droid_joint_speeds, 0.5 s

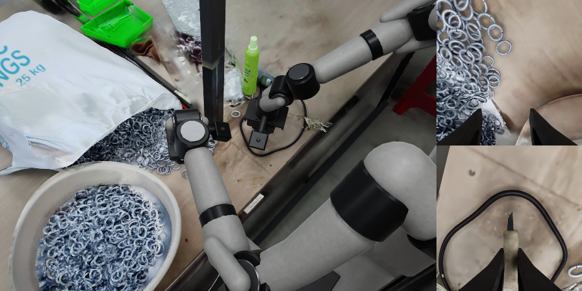R joints -43 32 -74 -95 -29 33 -64, 409 -69 65, 0 -1 -100, 92 40 0, 11. L joints -22 36 -30 -104 -55 -8 -87, 499 154 140, 13 4 -99, -77 63 -8, 41. Camera 98 488 1019, 34 -40 -85, -76 -65 0

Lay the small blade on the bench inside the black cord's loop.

[0.24, -0.09, 0.26, 0.27, 0.11, 0.29, 0.16, 0.96, -0.07, -0.39, -0.04, 0.82, -0.10, -0.28, 0.24, 0.53]
